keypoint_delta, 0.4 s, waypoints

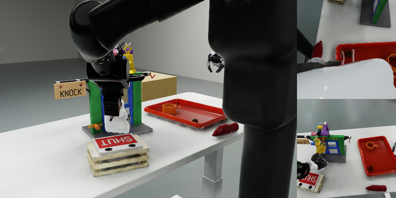R 269 176 1114, -49 76 -42, -65 0 76, 22, tips -29 107 192, -37 160 215, -42 112 160, -63 117 152, -84 123 145. L -134 301 930, -31 0 95, 0 100 0, 30, tips 22 118 189, 24 185 198, 32 129 148, 54 134 141, 75 138 136. Camera 391, 0 25 97, 100 0 0

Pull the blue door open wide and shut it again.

R500500500503501496497500503t500501500i500500500 L495500516499506499499494499t500501500
